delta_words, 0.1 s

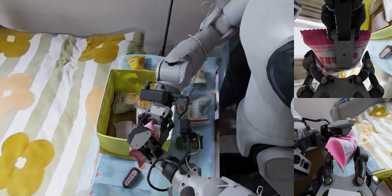R 2 672 394, -34 16 -93, -90 23 37, 65. L -24 676 396, -71 14 69, 26 96 7, 117. Camera 923, 0 77 63, 100 0 0

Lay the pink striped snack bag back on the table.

R right 0 close 2 L right 10 up 2 near 9 tipaway 0 open 3
